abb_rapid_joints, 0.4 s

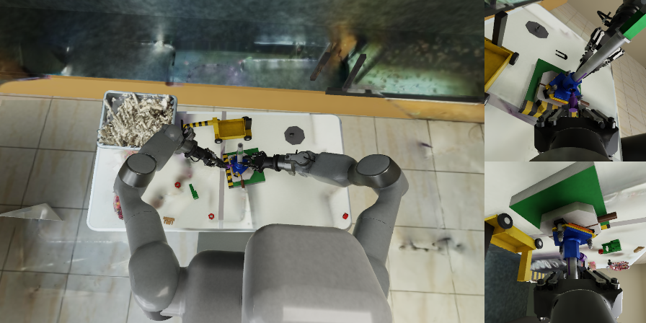R joints 13 64 -108 69 -101 -27 17, 489 57 138, 18 85 -50, -98 21 0, 22. L joints -3 -62 92 -35 -81 2 69, 472 126 103, -18 -78 -59, -79 -24 56, 18. Camera 70 47 1388, 32 0 -95, 5 -100 1
T_ROB_R: MoveAbsJ [12.7,63.7,-107.6,69.3,-101.2,-27.0,17.3], vmax, fine, tool0;
T_ROB_R: g_MoveTo 21.9;
T_ROB_L: MoveAbsJ [-3.0,-62.5,92.2,-34.8,-80.9,1.6,68.9], vmax, fine, tool0;
T_ROB_L: g_MoveTo 18.3;

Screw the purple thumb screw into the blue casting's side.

T_ROB_R: g_MoveTo 0.0;
T_ROB_L: MoveAbsJ [-3.1,-63.0,92.0,-34.7,-81.2,1.9,68.4], vmax, fine, tool0;
T_ROB_L: g_MoveTo 0.0;
